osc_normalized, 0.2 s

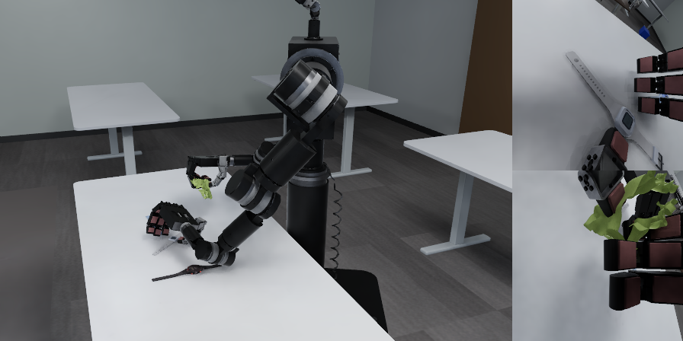R 498 -20 145, 13 98 -14, 91 -17 -38, 0, tips -24 94 154, -17 114 142, -21 96 85, -17 116 63. L 571 197 15, -10 -80 -59, -99 16 -5, 67, tips -24 -97 158, -14 -165 176, -25 -189 153, -23 -207 124. Base. Camera 37 1869 930, 11 -93 -34, -99 -12 0

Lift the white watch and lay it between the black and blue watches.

[0.000, 0.000, 0.000, 0.000, 0.000, 0.000, 1.00, 0.000, 0.000, 0.000, 0.000, 0.000, 0.000, 0.000, 0.000, 0.000, 0.000, 0.000, 0.000, -0.024, -0.032, 0.022, -0.023, -0.002, -0.019, -0.08, 0.000, 0.000, 0.000, 0.000, 0.000, 0.000, 0.000, 0.000, 0.000, 0.000, 0.000, 0.000, 0.000, 0.000, 0.006]
